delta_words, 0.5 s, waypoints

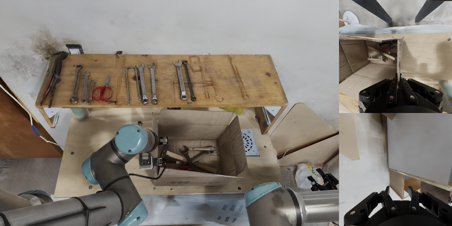R 726 1090 387, -56 -17 81, -82 -1 -57, 62. L -37 807 404, 15 89 42, -99 17 -1, 4. Camera 1068, 2 83 55, 100 -3 0

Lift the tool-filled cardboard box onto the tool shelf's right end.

R right 0 close 1 L right 107 up 1 away 2 tipnear 1 cw 1 close 4
